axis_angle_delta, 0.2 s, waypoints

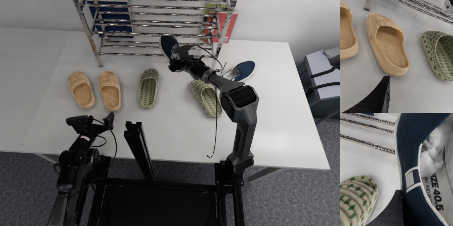R 495 -53 141, 73 35 -59, 41 -91 -2, 72. L 167 266 139, 91 -15 -38, 0 -93 36, 100. Camera -200 -24 892, 47 0 -88, 4 -100 2

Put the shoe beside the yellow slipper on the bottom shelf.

right position: 7.1 1.7 -1.1; rotation: -0.12 0.02 -0.99 15.2; gripper: 3.2
